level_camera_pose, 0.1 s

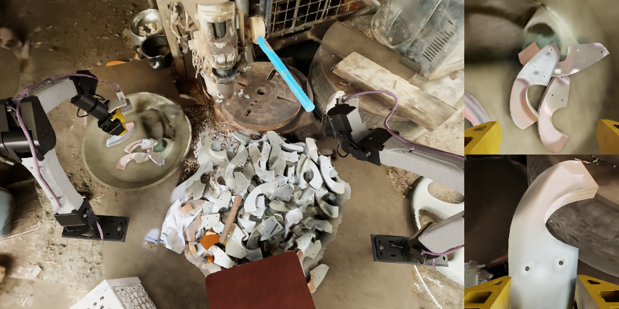R 305 746 440, 8 62 78, 100 -1 -9, 38. L -451 844 491, 42 90 -6, 41 -25 -87, 62. Camera 1021, -4 92 39, 100 4 0
R576686360508562578600499491038 L387711373542590494541475413062

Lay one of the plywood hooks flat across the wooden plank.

R587681377523559577596498473000 L379716375549585481520468407061
